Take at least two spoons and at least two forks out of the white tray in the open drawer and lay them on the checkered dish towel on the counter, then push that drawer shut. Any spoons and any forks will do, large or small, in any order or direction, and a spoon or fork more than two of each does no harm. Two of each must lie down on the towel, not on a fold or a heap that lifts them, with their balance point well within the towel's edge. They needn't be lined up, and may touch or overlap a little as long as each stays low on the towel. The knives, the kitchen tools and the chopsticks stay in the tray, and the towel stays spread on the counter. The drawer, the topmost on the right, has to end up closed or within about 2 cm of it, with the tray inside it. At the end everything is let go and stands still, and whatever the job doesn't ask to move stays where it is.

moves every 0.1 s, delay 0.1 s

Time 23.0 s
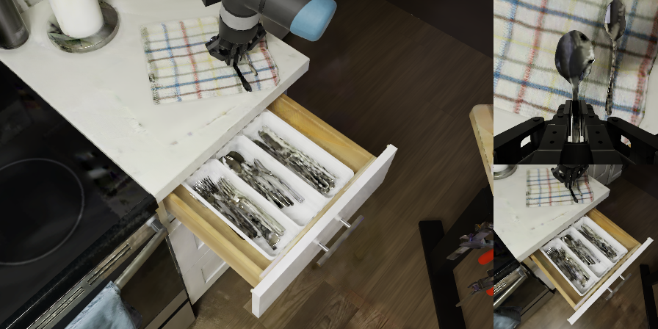C558 R488704446490597521590500543008

R482520539499506499492
R488529527
R496530511
R498523506
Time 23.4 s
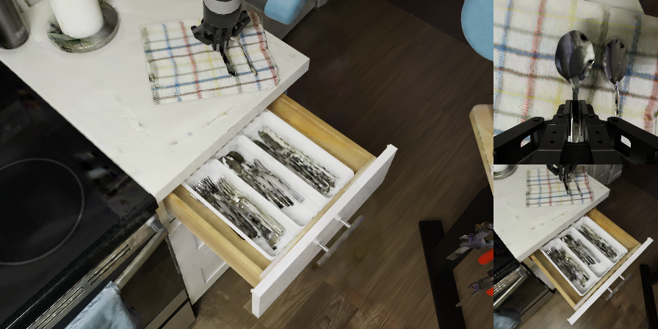C558 R483711457492597521592500538008

R500513502
R500508502
R500505502
R500505502
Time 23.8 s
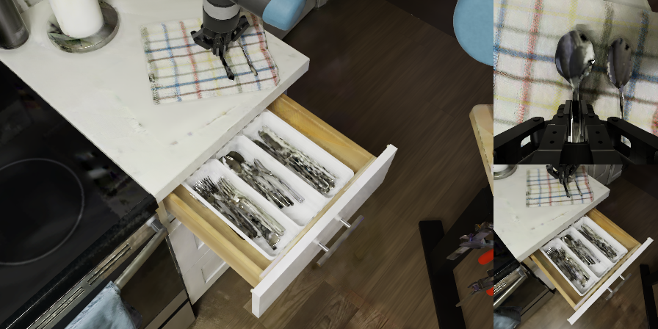C558 R483714457492597521593500538008

R500504501
hold
hold
hold
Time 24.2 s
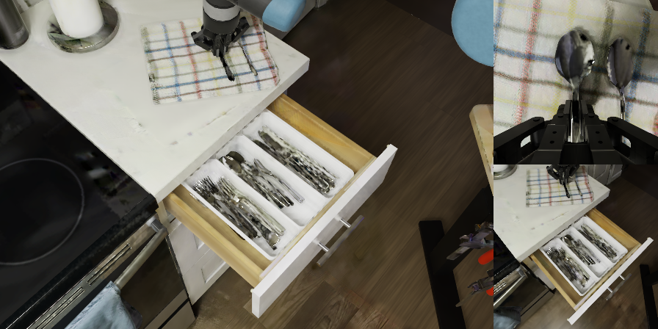C558 R483715457492597521593500538008

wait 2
R500500500500500500521
R500500500500500500521
R500500500500500500521
R500500500500500500509
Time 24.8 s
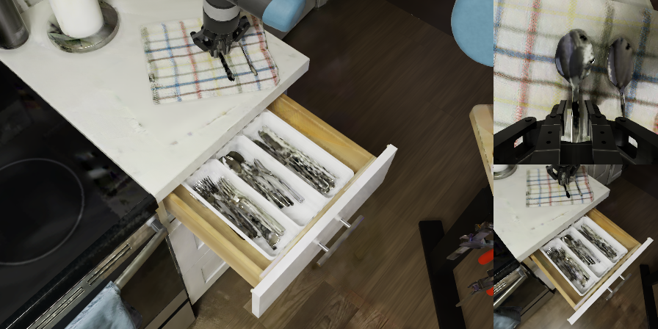C558 R483715457492597521593500538029

hold
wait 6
R500489498
R500477497
R503472476501497501500
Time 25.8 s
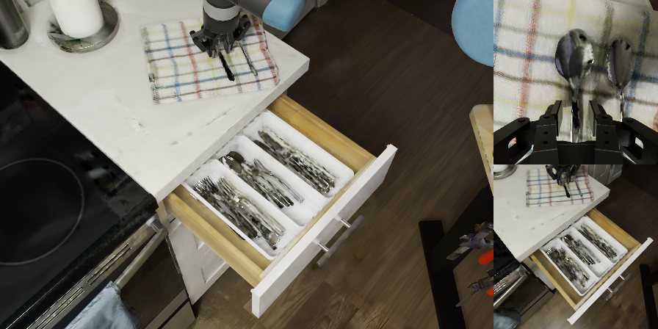C558 R483712457492598521593500538029

R506473457501494501500
R508482438502492501500
R508488434502492501500
R509494429503492502500
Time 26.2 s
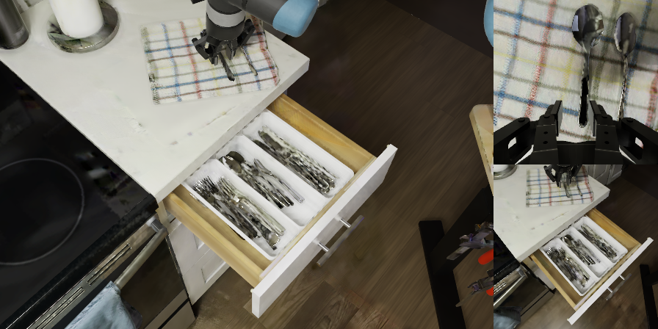C558 R486707438490597521589500545029

R510494429502491502500
R510495430502491502500
R510495430502491502500
R509495430503492502500
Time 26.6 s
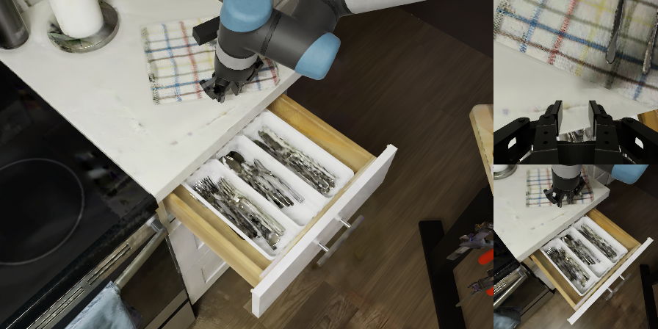C558 R489707413485596522583500555029

R510495430502492502500
R510503432502491502500
R510511434502490502500
R508532448502493501500
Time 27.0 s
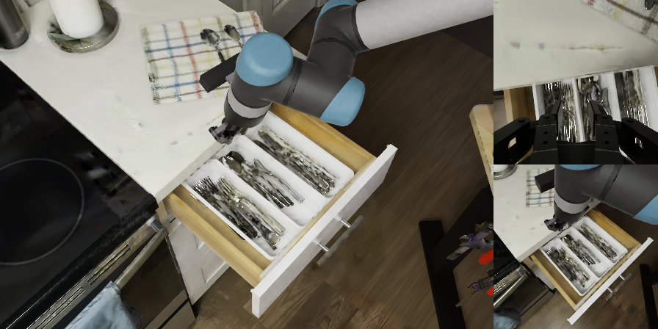C558 R492709388481596523577500564029

R507547461501497501500
R505560479
R503562489
R502551497
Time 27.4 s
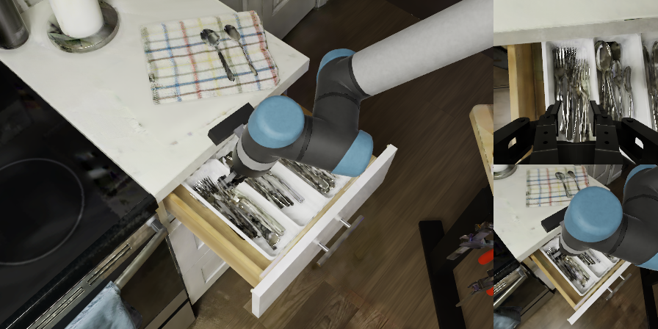C558 R494728378479595523575501566029

R502540498
R502520498
R502509498
R501500498
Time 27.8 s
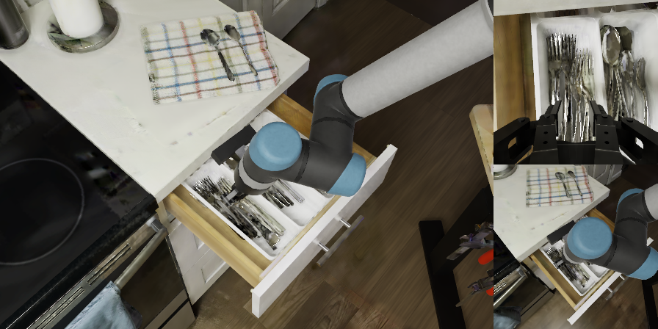C558 R494738378479595523575500566029

hold
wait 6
R496508504502500498500
R492516508503500497500
R488526512504500495500
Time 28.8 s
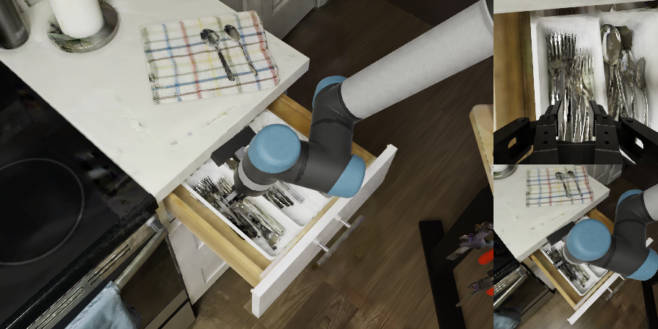C558 R493741378481595525575498566029

R487530513504500495500
R490529511503500496500
R494526507
R498519503
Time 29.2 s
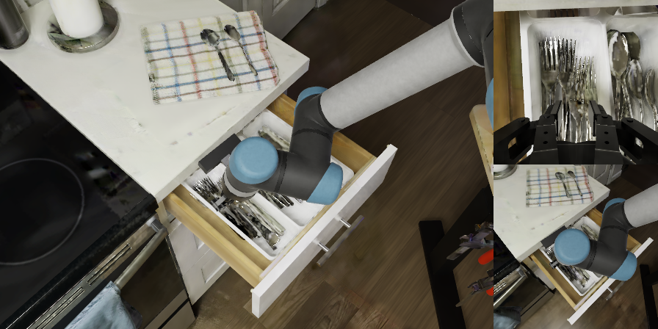C558 R490750382485595528575492566029

R499516502
R499511501
R499510501
R499506502
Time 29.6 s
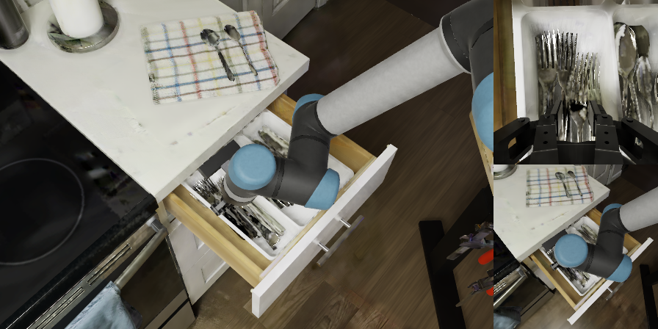C558 R489754382486595528575492566029

R499504502
R499501501
hold
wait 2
R500501501500500500471
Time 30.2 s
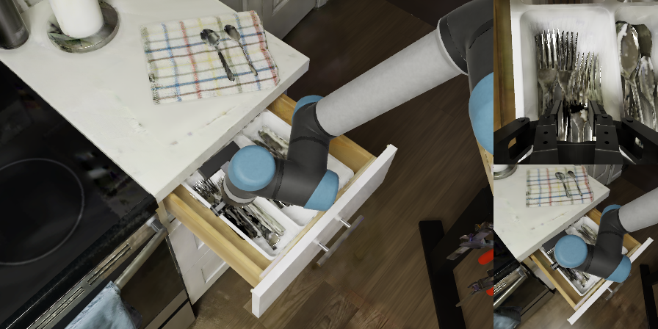C558 R489755382486595528575492566029

R500501501500500500471
R500501501500500500473
R500501500500500500479
R500500500500500500479
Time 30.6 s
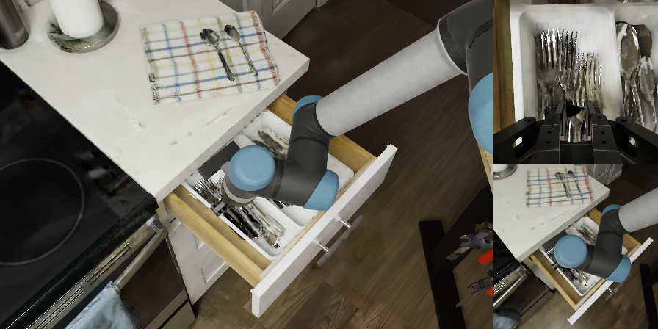C558 R489755382486595528575492566020

R500500500500500500479
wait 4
R500492500
R500484500
R502473499
R503467497
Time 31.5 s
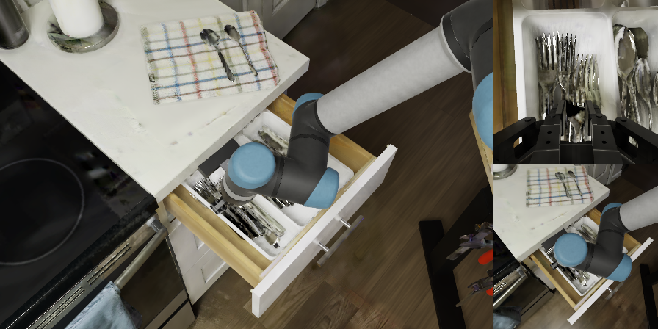C558 R489751382486595528575492566020

R504466496
R504468496
R503480497
R502489498
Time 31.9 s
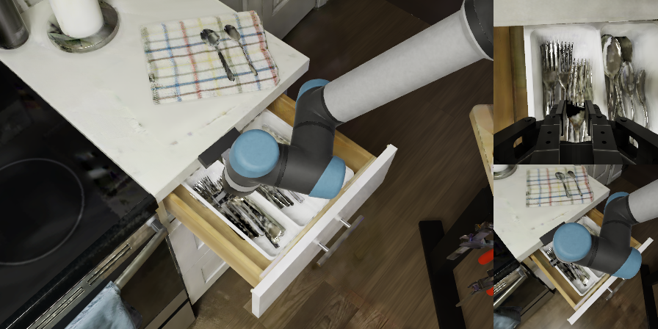C558 R491741381486595528575492566020

R501497498
R501497499
R500497499
R500497499
R500497499
R500498499
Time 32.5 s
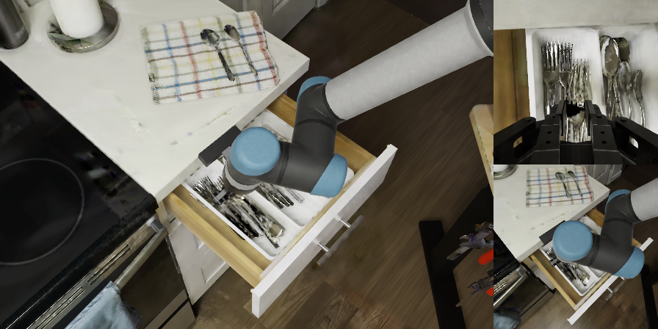C558 R491740381486595528575492566020

hold
hold
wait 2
R501487501
R502474502
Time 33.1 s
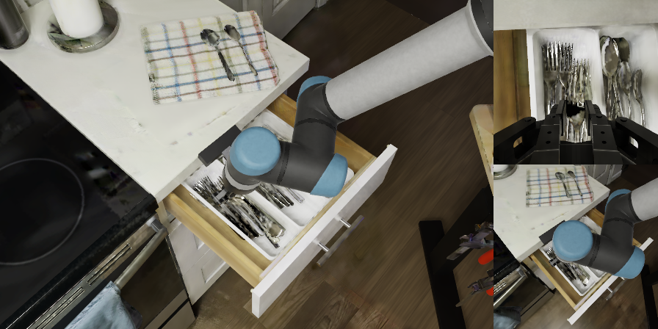C558 R491740381486595528575492566020

R503452504
R504439505
R502430513
R499430520
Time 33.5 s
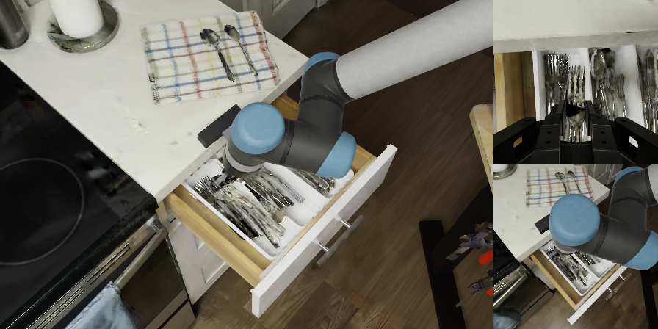C558 R492719383486595528575491566020

R490450542500504501490
R482469558499507502490
R475490571499509502490
R474497571498509502490
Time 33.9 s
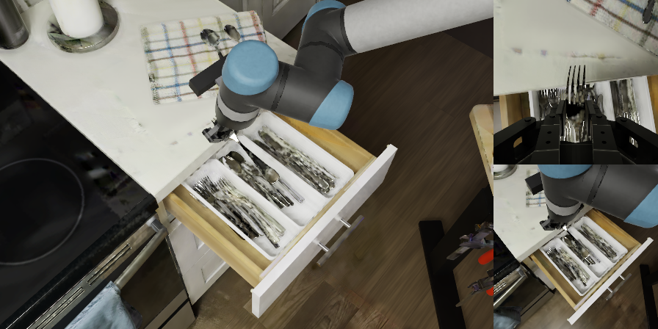C558 R487704401486595529579493561020

R473503572499509501490
R474503572498508501490
R474504572499508501490
R475505572498508502490
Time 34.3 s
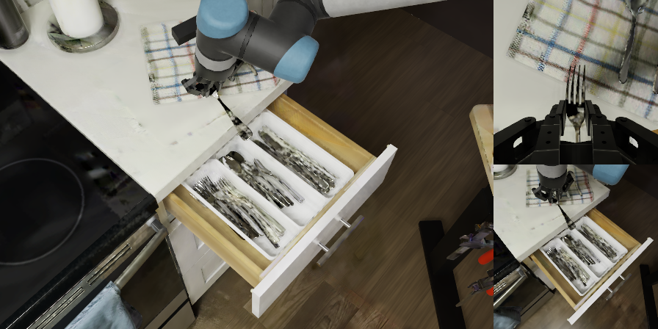C558 R478704427487595529585496552020

R474505572499509502490
R475505572498508502490
R477507565498509501490
R480509559498508501490
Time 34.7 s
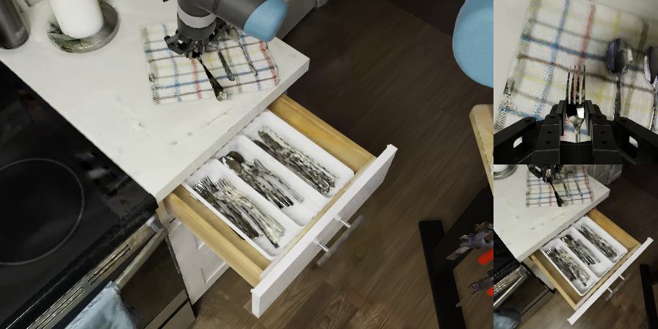C558 R470704450487595529590499544020

R486519541499506501490
R490528529
R496529513
R498523507
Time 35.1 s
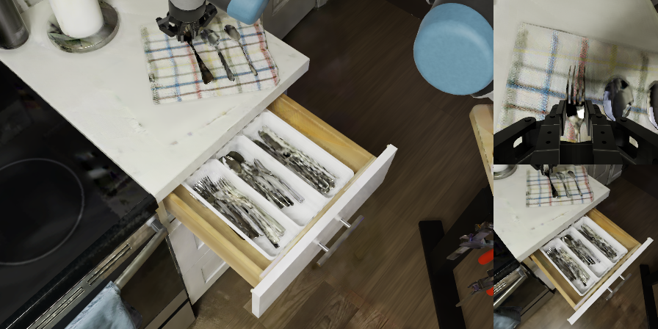C558 R464710464488595529592500538020

R501514502
R500509502
R500506502
R500506502
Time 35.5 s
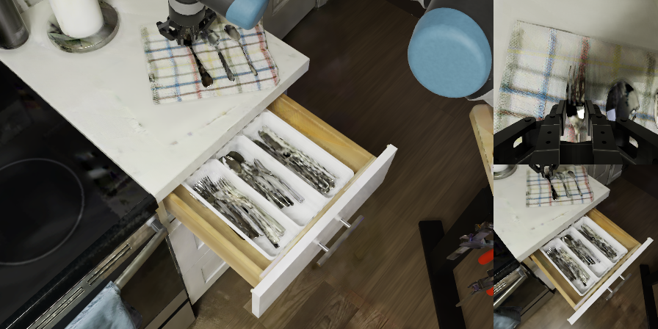C558 R464712465488595529592500538020

R501506502
R501506502
R500504501
R500502500
hold
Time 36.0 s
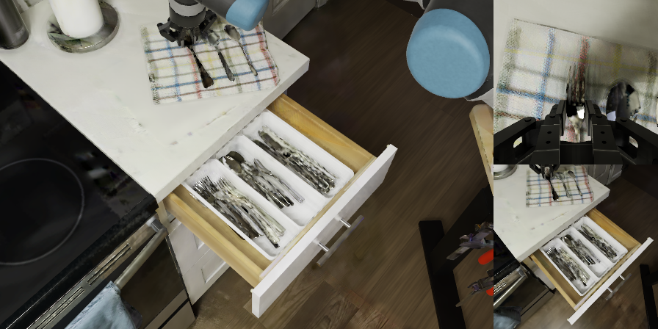C558 R464714465488595529593500538020

hold
hold
hold
R500499500500500500514
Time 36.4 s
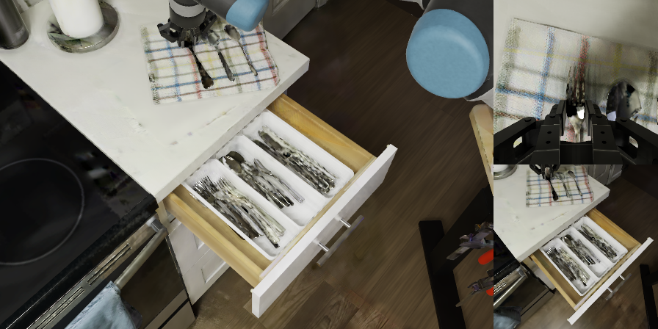C558 R465714465488595529593500538020

R500499500500500500509
R500499500500500500509
hold
hold
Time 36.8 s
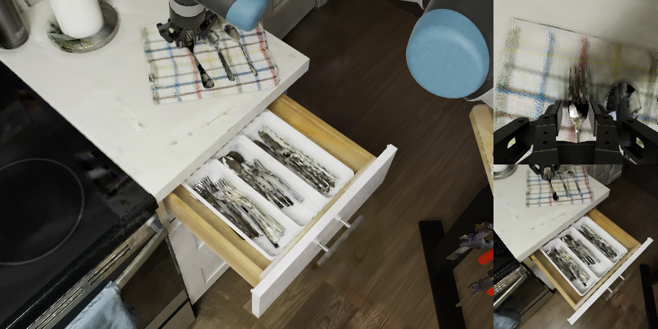C558 R465714465488595529593500538029

hold
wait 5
R500488498
R501477496
R508474476500497500500
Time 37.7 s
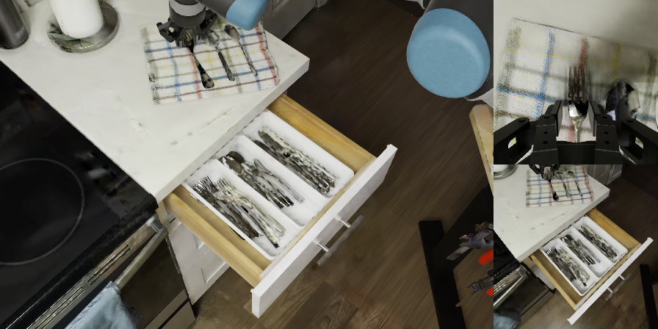C558 R465711464488595528593500538029

R514478457499495500500
R520487438499493499500
R520492435499493500500
R522498432500492500500
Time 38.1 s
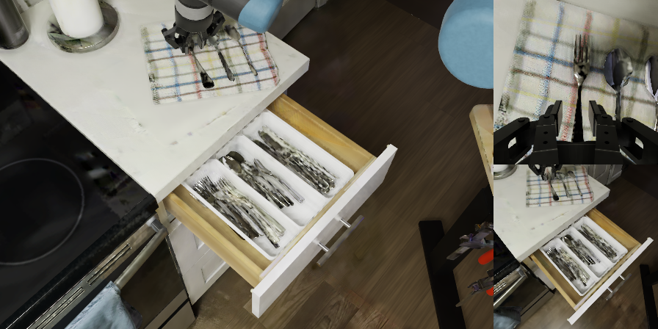C558 R471706446488596526590499544029

R521498432500493500500
R522498432499493500500
R522498432499493500500
R522499433499492500500
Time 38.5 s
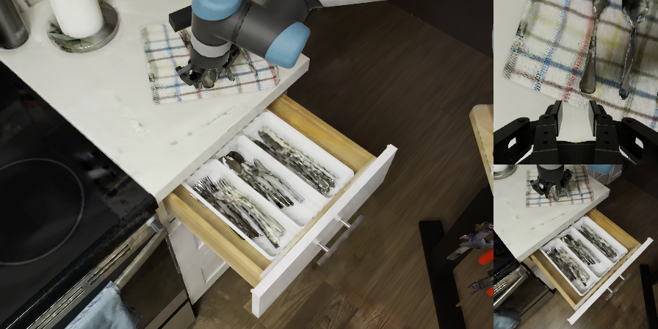C558 R479705421485596524585500552029

R521499432500492499500
R522499432499493500500
R522499432499493500500
R522508434499492500500
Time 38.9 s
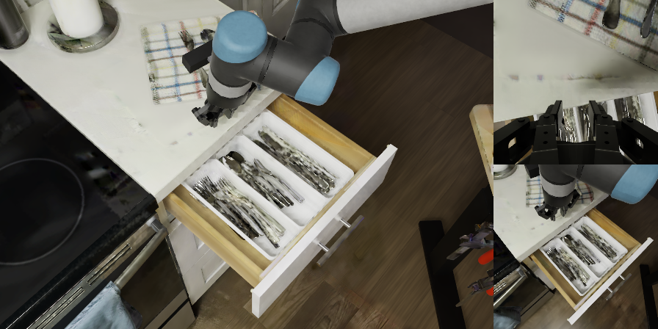C558 R487705397484596521580500560029

R521516436499491499500
R518536449500494500500
R513550462
R508563480
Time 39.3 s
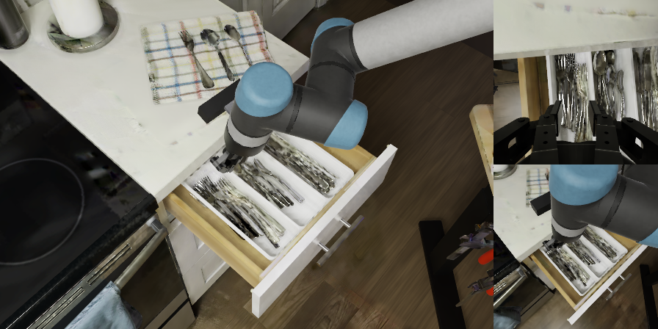C558 R493716377483596520575500566029

R505566490
R503556497
R503544497
R503523498
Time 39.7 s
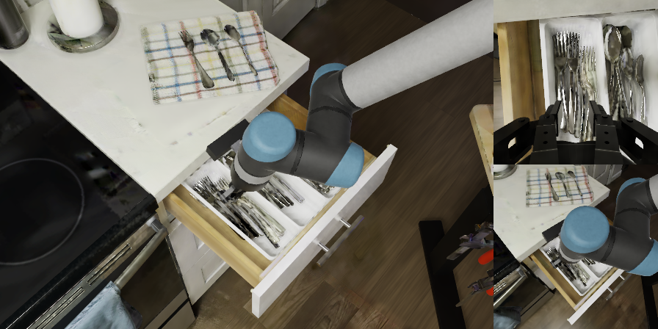C558 R494735375482596520575500566029

R503512498
R502504499
R502504499
R502504499
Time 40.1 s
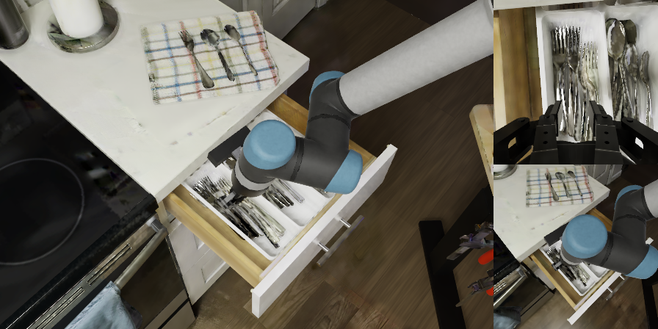C558 R494737375483596520575500566029

R501503499
hold
hold
hold
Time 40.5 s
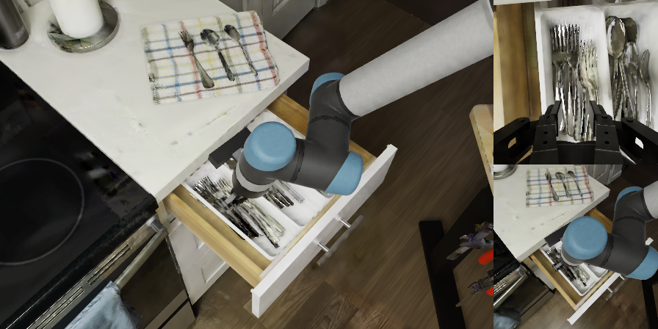C558 R494738375483596520575500566029

hold
R496509505499499499485
R492519509499498499485
R489529514498498499486
R488532516498498499500
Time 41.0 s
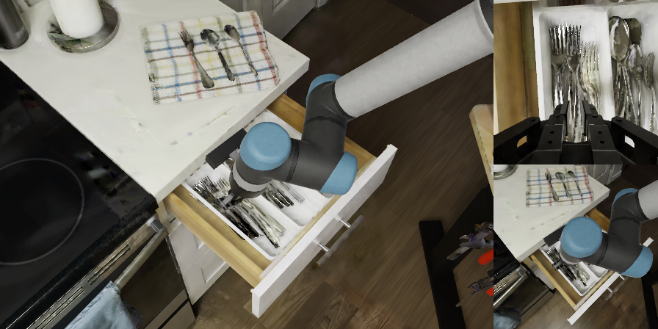C558 R492744377483597518574500568014

R490529513
R492524509
R496518505
R497515504
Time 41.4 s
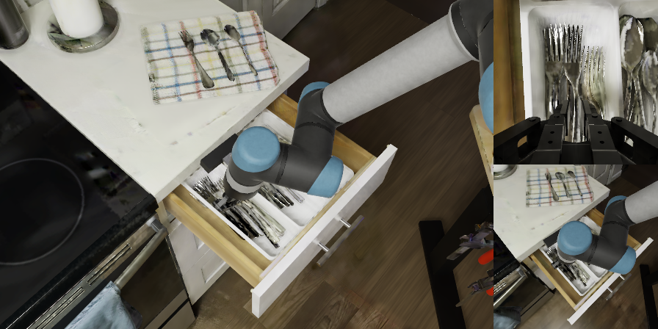C558 R490754380484597517573500568014

R499511502
R498508501
R498503501
R499501501
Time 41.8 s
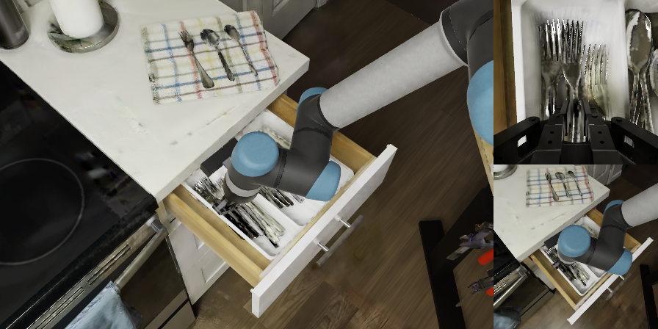C558 R489757381484597517573500568014

hold
hold
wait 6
R500501501500499499486
R500501501500499499486
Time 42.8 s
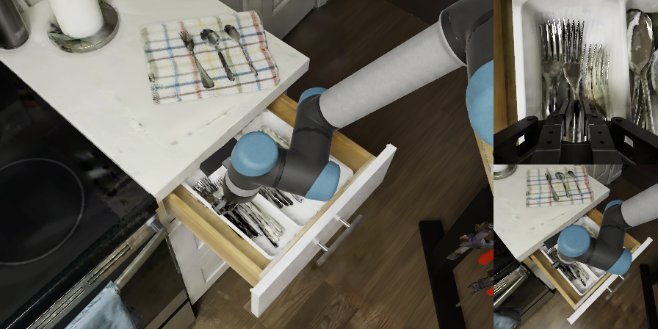C558 R489757381484597517573500569012

R501501501500500499488
R502500500500500500492
R501500500500500500492
R501500500500500500492
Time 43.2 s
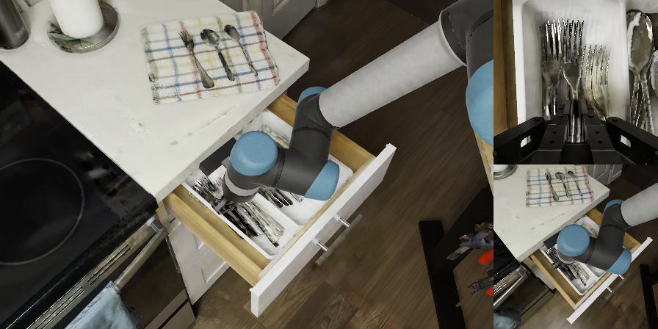C558 R489756381484597517572500569008

hold
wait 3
R502490499
R504480498
R512468489
